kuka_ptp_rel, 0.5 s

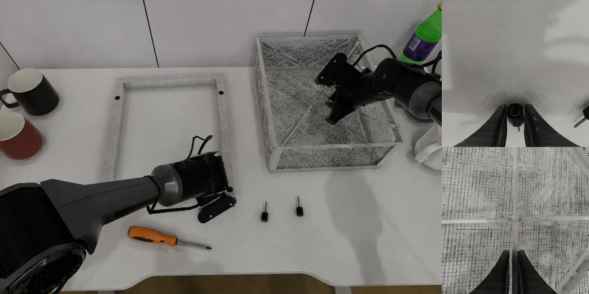R joints -1 112 -85 14 36 -61, 498 -272 81, 50 15 -85, 70 -64 30, 4. L joints -53 116 -76 40 55 75, 340 75 16, 42 26 -87, -52 86 0, 13. Camera 20 4 643, 54 -1 -84, -3 -100 0

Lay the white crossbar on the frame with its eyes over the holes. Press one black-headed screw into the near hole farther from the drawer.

R: PTP_REL {A1 -1.17, A2 -2.52, A3 -5.58, A4 -1.20, A5 8.27, A6 1.07}
R: GRIP(0.0)
L: PTP_REL {A1 0.55, A2 -6.42, A3 -3.21, A4 -3.74, A5 6.61, A6 3.93}
L: GRIP(0.0)
